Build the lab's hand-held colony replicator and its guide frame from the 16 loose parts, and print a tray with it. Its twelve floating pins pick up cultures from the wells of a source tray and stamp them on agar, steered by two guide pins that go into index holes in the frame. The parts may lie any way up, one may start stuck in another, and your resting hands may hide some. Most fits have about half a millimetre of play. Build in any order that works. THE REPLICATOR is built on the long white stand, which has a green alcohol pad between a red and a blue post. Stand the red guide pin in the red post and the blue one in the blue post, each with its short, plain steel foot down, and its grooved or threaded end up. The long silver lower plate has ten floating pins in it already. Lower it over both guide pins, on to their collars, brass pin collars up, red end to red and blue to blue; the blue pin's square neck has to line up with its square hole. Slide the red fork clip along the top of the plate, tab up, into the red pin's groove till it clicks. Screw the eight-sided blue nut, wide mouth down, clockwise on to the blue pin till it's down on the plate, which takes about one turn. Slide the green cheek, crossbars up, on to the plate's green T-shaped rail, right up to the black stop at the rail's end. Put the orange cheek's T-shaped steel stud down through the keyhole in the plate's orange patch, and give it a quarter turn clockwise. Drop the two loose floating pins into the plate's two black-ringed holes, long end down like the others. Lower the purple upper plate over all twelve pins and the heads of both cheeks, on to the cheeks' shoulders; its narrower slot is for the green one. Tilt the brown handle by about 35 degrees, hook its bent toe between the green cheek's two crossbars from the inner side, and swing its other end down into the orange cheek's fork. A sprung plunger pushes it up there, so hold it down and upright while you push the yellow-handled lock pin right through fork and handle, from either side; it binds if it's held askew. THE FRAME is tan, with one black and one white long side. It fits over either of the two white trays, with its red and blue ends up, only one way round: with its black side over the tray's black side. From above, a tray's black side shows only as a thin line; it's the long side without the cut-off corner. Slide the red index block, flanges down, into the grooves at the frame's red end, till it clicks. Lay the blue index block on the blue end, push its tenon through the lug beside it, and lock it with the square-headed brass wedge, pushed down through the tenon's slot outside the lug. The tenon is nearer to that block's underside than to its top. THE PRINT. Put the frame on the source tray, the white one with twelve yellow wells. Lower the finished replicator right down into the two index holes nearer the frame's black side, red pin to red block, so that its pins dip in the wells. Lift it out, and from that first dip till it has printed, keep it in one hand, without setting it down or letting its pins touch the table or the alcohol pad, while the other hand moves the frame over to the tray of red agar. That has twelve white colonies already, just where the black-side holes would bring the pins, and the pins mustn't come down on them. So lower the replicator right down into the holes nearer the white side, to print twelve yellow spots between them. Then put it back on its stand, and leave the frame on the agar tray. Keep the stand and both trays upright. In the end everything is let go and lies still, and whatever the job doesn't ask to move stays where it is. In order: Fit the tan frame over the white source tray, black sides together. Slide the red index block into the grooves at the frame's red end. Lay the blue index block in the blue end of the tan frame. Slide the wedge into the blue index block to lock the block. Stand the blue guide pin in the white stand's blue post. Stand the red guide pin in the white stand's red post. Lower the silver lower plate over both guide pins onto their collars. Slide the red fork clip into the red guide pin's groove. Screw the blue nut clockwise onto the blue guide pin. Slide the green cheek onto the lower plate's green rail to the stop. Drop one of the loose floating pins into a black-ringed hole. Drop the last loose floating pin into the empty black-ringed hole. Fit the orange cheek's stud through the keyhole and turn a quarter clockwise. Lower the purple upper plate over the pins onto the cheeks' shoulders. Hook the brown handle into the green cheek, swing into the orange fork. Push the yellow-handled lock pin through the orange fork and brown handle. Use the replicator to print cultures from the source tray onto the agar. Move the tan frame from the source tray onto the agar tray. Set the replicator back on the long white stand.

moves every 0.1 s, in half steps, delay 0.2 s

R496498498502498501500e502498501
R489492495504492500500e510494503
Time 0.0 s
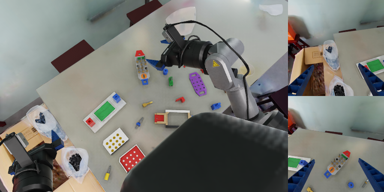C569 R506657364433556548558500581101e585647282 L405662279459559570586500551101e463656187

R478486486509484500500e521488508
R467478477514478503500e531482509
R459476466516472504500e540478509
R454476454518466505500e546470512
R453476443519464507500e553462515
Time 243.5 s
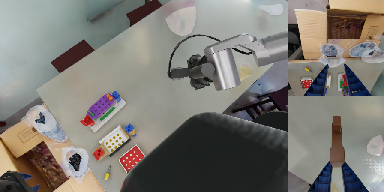C569 R541673346494593537494463593018e600575315 L402675246495599514430486570035e409586172

R359494464476580530490e398614542
R362502459474582529490
R363502460475582523490
R363502460474582520490
R365502461473582518490
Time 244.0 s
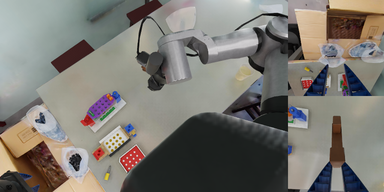C569 R508672336492597522568489573018e576600327 L402675246495599514430486570035e409586172

R366504459472584515490
R368502460474584511490
R371502459474582507490e382500476
R381504465476576503490e390488474
R392506470478570500490
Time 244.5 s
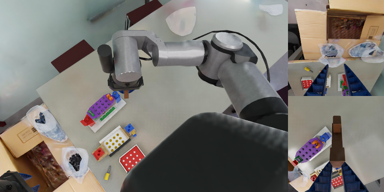C569 R475674325490599505599510503018e546611324 L402675246495599514430486570035e409586172

R407512471480562499490
R415514473482556500490
R434518480485548499490
R446522484486540497490
R461522489490530497490
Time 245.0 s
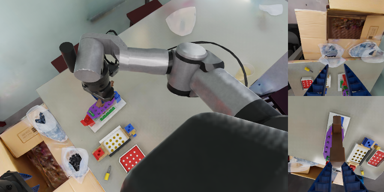C569 R450676318489599492584505446018e523610316 L402675246495599514430486570035e409586172

R470518494492524498490
R485508499496512500490
R496502500
hold
hold
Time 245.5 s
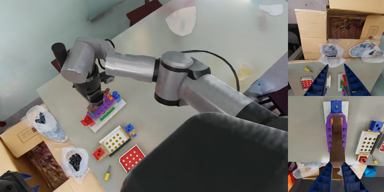C569 R443680316488598487571500430018e514609309 L402675246495599514430486570035e409586172

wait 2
R498502499
R496504498
R496508496503502499490
R496508496
R495506493
R495504493
R496502496
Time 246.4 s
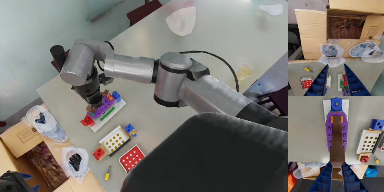C569 R441681314488599488570500429018e513609309 L402675246495599514430486570035e409586172

R495500497
R495500497
R494500495
R491500495
R493500496e492486498
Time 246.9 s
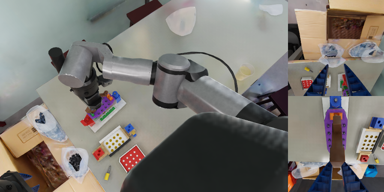C569 R441681313488599488570500429018e513609308 L402675246495599514430486570035e409586172

R497500501495500506490e514498516
R503500508489500512490
R507502508483500516490
R506502505482500518490
R507504508479502523490
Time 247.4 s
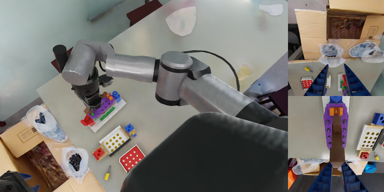C569 R440681313482597482571500429018e515610310 L402675246495599514430486570035e409586172

R507506508476502526490
R505504507483502516490
R505504507484502514490
R505504507480500521490
R505504507485504512490
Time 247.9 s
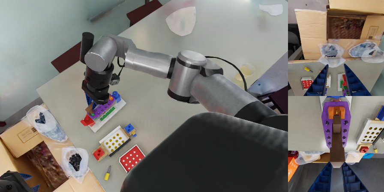C569 R441682314466588467571501429018e525616315 L402675246495599514430486570035e409586172

R504504506488504510490
R503504504487500513490
R504508506483502516490
R504508506484504514490
R503508504488502510490
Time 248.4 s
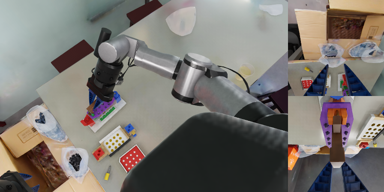C569 R442683315455578456571501430018e529619315 L402675246495599514430486570035e409586172

R502510501493502505490
R502506501
R500506500
R500506500
R500506500
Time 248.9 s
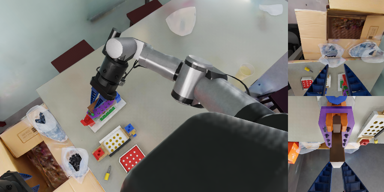C569 R443683316450571451570500429018e530621314 L402675246495599514430486570035e409586172

R500506500
R500506500
R500506500
R500506500
R500506500 L519514498504496497500
R500506500 L538526497507490495500
R500506500 L563544491512484490500
R500506500 L574552491513482488500
R500506500 L593564484513480484500
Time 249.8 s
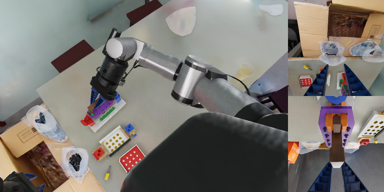C569 R443683315449571451570500429018e530621314 L408679247496598520425484564035e410588169

R500506500 L601570486516476481500
R500506500 L607574484517476480500
R500506500 L604570485514478480500
R500506500 L595564485512480481500
R500506500 L587558488512482481500
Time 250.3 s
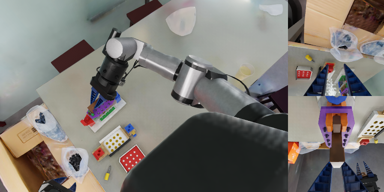C569 R443683315449571451570500429018e530621314 L431696245504594535411488544035e413597163

R500506500 L575550489511484483500
R500506500 L568546490508486484500
R500506500 L553538493506488488500
R500506500 L545530496505488489500
R500506500 L533522497505490491500
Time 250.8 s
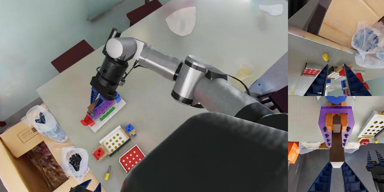C569 R443683315449571451570500429018e530621314 L449708243511589544405497531035e420611157

R500506500 L526518497504494493500
R500506500 L512510499
R500506500 L503504499
R500506500
R500506500
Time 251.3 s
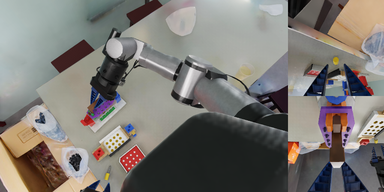C569 R443683315449571451570500429018e530621314 L454711242513588547403501526035e425617155

R500506500
R500506500
R500506500
R500506500
R500506500 L502506505491500504500
R500506500 L504514511481500506500
R500506500 L512516520482500504500
R500506500 L510520521485500504500
R500506500 L507522513490500502500
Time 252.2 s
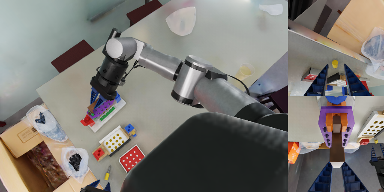C569 R443683315449571451570500429018e530621314 L454714243510591539403500525035e424620159

R500506500 L504520509
R500506500 L504512502498500499472
R500506500 L502504501500500500472
R500506500 L504500502500502500484
R500506500 L504500500500502500493
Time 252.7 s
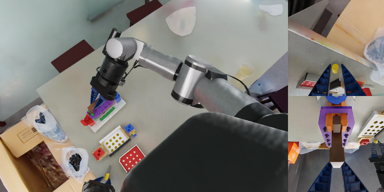C569 R443683315449571451570500429018e530621314 L454718246509594534403500525019e425626164

R500506500 L503500499498500499493
R500506500 L504500497498500499493
R500506500 L503488499
R500506500 L503476499
R500506500 L502470501
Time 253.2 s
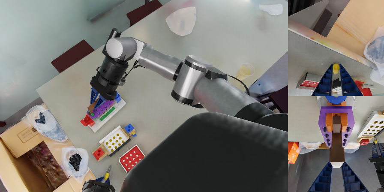C569 R443683315449571451570500429018e530621314 L455717245509594533403500525014e425626164

R500506500 L502474501
R500506500 L502486501
R500506500 L499494502
R500506500
R500506500
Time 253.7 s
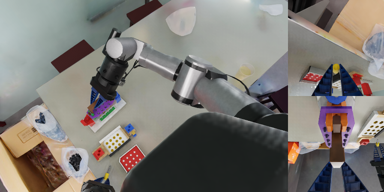C569 R443683315449571451570500429018e530621314 L455713246509594534403500525014e423624164

R500506500
R500506500
R500506500
R500506500
R500506500 L502476505504492496490
R500506500 L503450513509482491490
R500506500 L507426530515470483490
R500506500 L512414547521462477490
R500506500 L521430582523458471490
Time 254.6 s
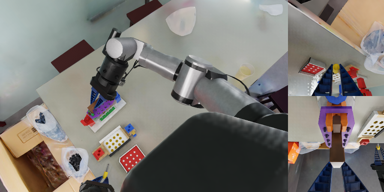C569 R443683315449571451570500429018e530621314 L455705248510592538401504516014e424623163

R500506500 L526452612523454467490
R500506500 L529472629523456464490
R500506500 L527486633523458464490
R500506500 L528496631521460463490
R500506500 L531500630522462462490
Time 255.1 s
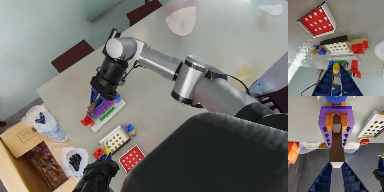C569 R443683315449571451570500429018e530621314 L461692273514579560407532481014e432634167

R500506500 L526504621521468463490e595570561
R500506500 L525508609518472464490e596558558
R500506500 L520508593515472461490
R500506500 L521508582515474461490
R500506500 L513506563514476463490
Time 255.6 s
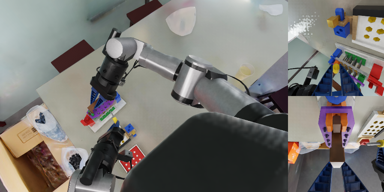C569 R443683315449571451570500429018e530621314 L468693303517561577432564464014e452652182

R500506500 L511504546514478463490
R500506500 L504504527511484470490e538508510
R500506500 L504504515507488477490e529506506
R500506500 L501502507505492487490
R500506500
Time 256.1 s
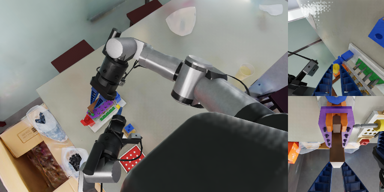C569 R443683315449571451570500429018e530621314 L471693316519545588464586464014e462656189

R500506500
R500506500
R500506500
R500506500
R500506500
R500506500
R500506500
R500506500
R500506500 L498498504
R500506500 L497498505498500499490
R500506500 L495498506
R500506500 L492498507496498498490
R500506500 L492498507
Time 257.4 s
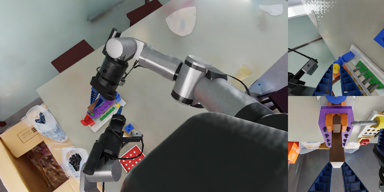C569 R443683315449571451570500429018e530621314 L471693317519544588466587464014e463656189

R500506500 L491498509
R500506500 L487500507
R500506500 L487500507
R500506500 L487498507
R502506501 L485498508
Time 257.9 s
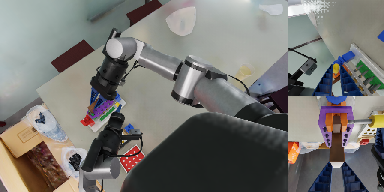C569 R443683315449571451570500429018e530621314 L470693318519545587467587462014e463656191

R502506501 L489498508
R500506500 L489500508
R500506500 L490500506
R502506501 L490498506
R502506501 L490498506
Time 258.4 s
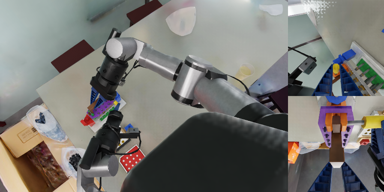C569 R443683315449571451570500429018e530621314 L468693320519545587467587462014e462656193

R500506500 L487500507
R500506500 L487500507
R502506501 L485500508
R502506501 L487500507
R502506501 L487500509
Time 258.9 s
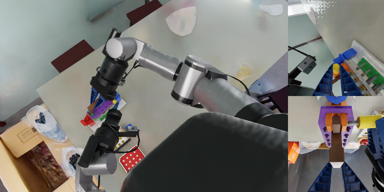C569 R443683315449571451570500429018e530621314 L467693322519545587467587462014e460656194

R502506501 L487500509
R500506500 L485500508
R501506498 L500500500500500500490
R501506498 L500500500
R501506498
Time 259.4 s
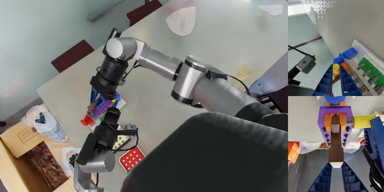C569 R442683316449571451570501428018e530621314 L466693323520545587467587462014e459655196

R501506498
R501506498
R501506498
R499506497
R499506497
R500506496
R500506496
R500506496
R500506496
R500506496
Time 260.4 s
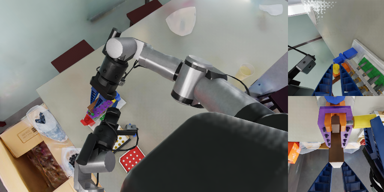C569 R442683316449571451570501428018e530621314 L466693323519545587467587462014e459655196

R499506497
R499506497
R500506496 L499500497
R500506496 L496500494502496501490
R500506496 L496500496
R501506498 L494500499
R501506498 L489500504
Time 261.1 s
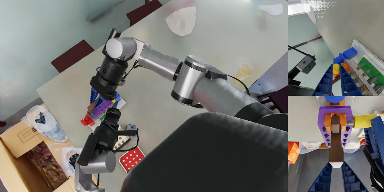C569 R442683315449571451570500428018e530621314 L466693323518545588467587463014e460655195

R501506498 L487500507
R501506498 L485500508
R502506496 L483500507
R502506496 L482500509
R503506495 L479500510
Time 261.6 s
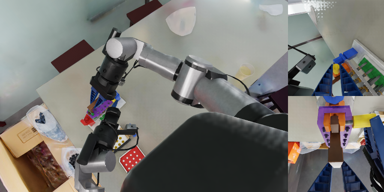C569 R442683316449571451570501428018e530621314 L466693324519545588468587463014e459655196

R503506495 L500500500500500500490
R502506492 L500500500
R504506493
R503506495
R503506495
